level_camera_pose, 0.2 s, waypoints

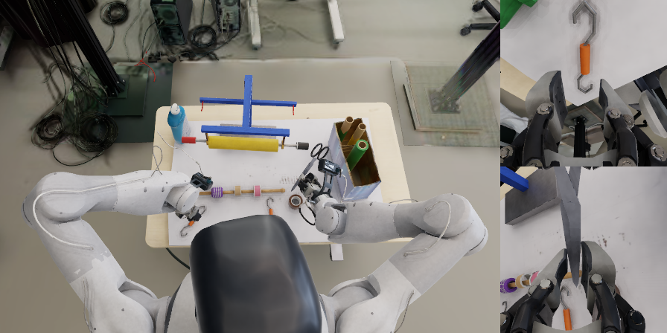R 191 1107 436, -25 54 80, 83 54 -11, 13. L -194 1150 313, 1 100 0, 83 -1 -56, 34. Camera 1213, 1 92 40, 100 -1 0
R548777359475554580583554489013 L452788328501600500583499444034

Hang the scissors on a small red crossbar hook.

R548777362473540588590542508000 L452788328501600500583500444034
